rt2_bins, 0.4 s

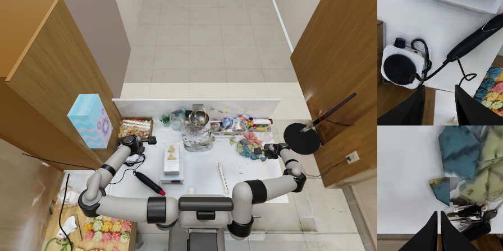R 400 -459 69, 0 -1 -100, 100 3 0, 3. L 341 344 285, 0 0 -100, -97 -26 0, 33. Camera -111 47 1346, 50 2 -86, 1 -100 -1

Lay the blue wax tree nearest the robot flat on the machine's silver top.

0 128 128 121 128 128 128 245 128 128 128 128 128 128 160
